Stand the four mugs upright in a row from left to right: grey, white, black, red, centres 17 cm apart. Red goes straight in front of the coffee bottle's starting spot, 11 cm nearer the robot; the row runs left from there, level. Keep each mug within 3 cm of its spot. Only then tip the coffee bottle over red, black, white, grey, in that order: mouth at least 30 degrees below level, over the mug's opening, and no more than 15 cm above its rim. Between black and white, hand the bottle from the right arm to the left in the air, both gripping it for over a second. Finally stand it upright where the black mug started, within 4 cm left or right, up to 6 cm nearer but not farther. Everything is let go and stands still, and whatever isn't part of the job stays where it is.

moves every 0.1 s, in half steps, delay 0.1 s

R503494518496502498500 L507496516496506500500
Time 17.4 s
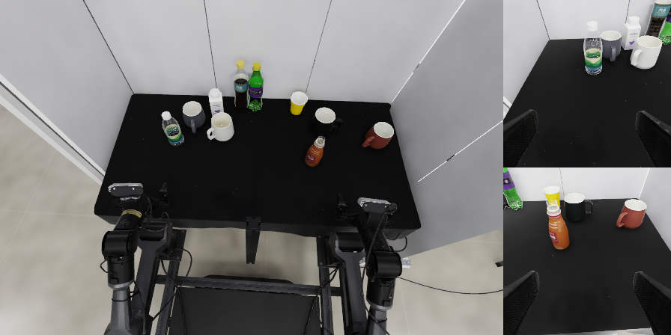C562 R581685321508546588599503489101 L421685332496550586600506502101

R503490534492504498500 L513492531494512502500
R515480577484508497489 L535486573486524503488
R527470615480510495489 L555478606482534505488
R544472640478512495485 L574476629478540505486
R559480650478514495490 L584480636480540503491
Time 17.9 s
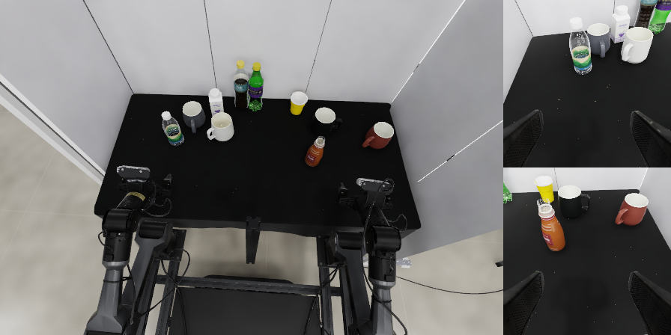C562 R584683337513559580599500484087 L428685346507561579598508485085

R573492649478514497487 L590492636480536501487
R575502647478510501491 L592502636480532503491
R580514643480508501488 L596512632480530503488
R584522638480506503492 L598520630480528503492
R586534634480504503488 L598530626480524503489
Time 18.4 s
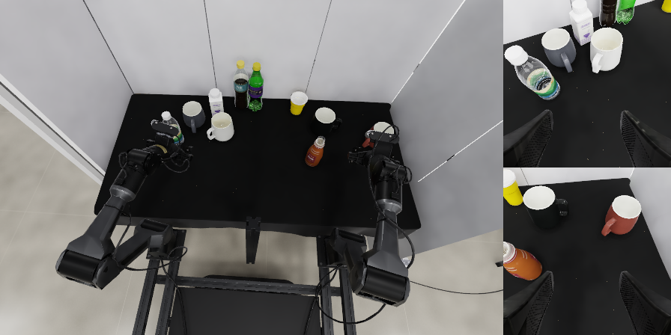C562 R599685366519573566597497476067 L446686374521575563592507461066

R588542632480504505492 L600536624480522503492
R588554628480502505489 L599548618480522503488
R586556624482500505492 L599552614482520503492
R577564617482496507489 L597560604480518503489
R571572609480494507492 L592566596480518505493
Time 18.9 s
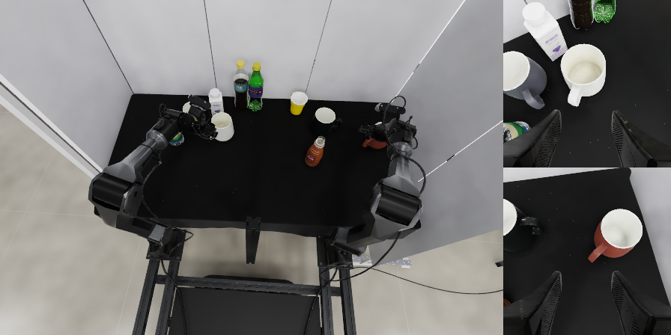C562 R616697393515583553597498475049 L465697399526584547585503448048

R554560580484494507493 L571556569482514503494
R536546554488496505500 L552544546486510503500
R521524527494498502500 L531524521492506500500
R511510514 L518510507
R506502504 L512502499
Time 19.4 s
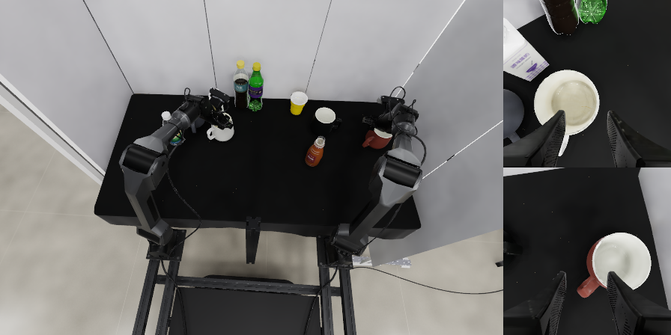C562 R622706404511588547597500477043 L474706409527588539582501442042

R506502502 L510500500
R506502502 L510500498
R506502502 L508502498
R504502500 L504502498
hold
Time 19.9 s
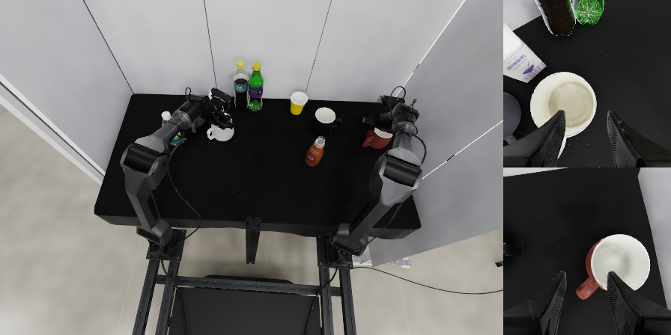C562 R623706405511588547597500477043 L475706409527588538581500442042

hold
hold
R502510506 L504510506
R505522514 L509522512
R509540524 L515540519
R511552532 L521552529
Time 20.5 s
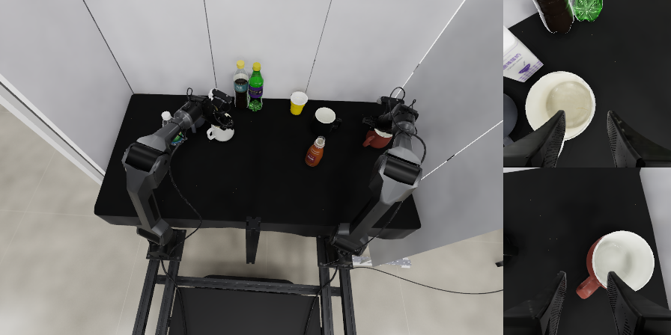C562 R624710406511588545597500477043 L476710410527589536581499442042

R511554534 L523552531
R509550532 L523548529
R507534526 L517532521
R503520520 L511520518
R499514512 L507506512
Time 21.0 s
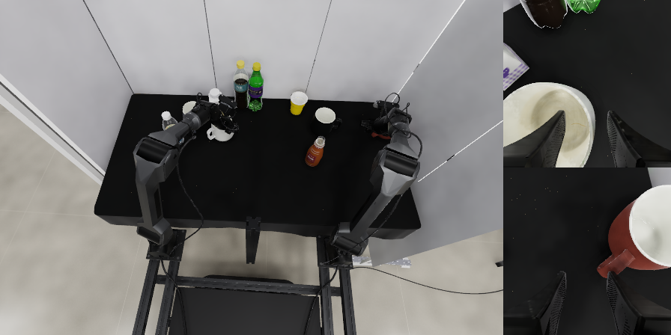C562 R626719410511588546597500477043 L479720413527590536581499441042

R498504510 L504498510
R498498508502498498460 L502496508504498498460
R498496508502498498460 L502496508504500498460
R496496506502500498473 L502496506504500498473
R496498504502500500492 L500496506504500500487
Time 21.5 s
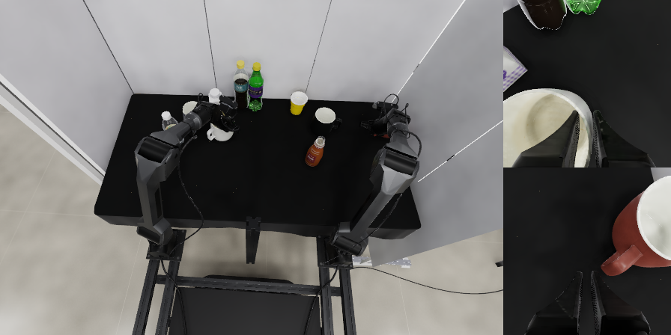C562 R626720411511588545597500477000 L480720414527589536581499441014

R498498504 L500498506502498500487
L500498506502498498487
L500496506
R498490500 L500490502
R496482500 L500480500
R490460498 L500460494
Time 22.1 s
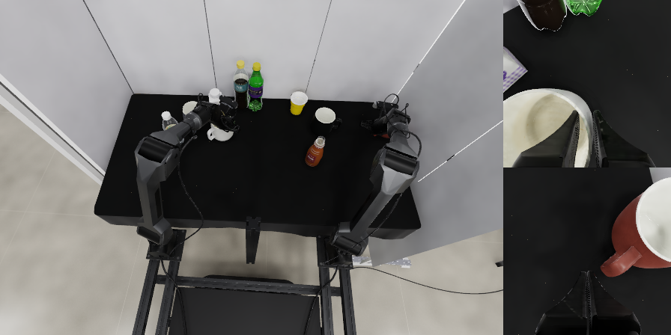C562 R626720411511588546597500477000 L480720414527589536581499442014

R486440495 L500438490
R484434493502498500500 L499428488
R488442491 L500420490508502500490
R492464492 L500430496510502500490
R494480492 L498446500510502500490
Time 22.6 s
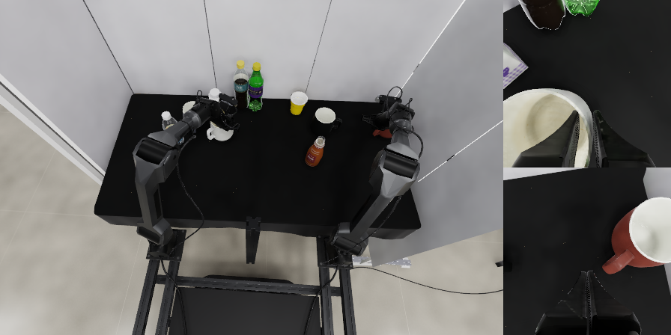C562 R624711411511587548597501477000 L480715412527590535581498442014

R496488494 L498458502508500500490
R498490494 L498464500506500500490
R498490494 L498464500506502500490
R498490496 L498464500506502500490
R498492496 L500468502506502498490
